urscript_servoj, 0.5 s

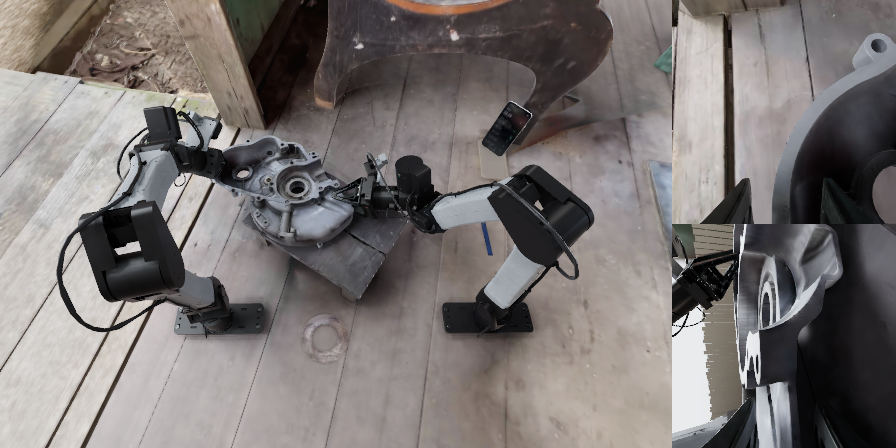R joints 39 97 35 43 -39 71, 257 31 135, 18 95 -25, 7 -27 -96, 31. L joints 13 80 55 -30 19 25, 360 337 147, 60 -20 -77, -31 -95 0, 36. Camera -198 40 850, 47 0 -88, 0 -100 0
servoj([0.6725, 1.6904, 0.6139, 0.7476, -0.6857, 1.2463]) # right
rq_move(174) # right
servoj([0.2249, 1.3966, 0.9650, -0.5214, 0.3357, 0.4334]) # left
rq_move(161) # left

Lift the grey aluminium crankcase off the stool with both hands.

servoj([0.6723, 1.6940, 0.6121, 0.7476, -0.6840, 1.2496]) # right
rq_move(255) # right
servoj([0.2236, 1.3943, 0.9688, -0.5216, 0.3377, 0.4367]) # left
rq_move(255) # left
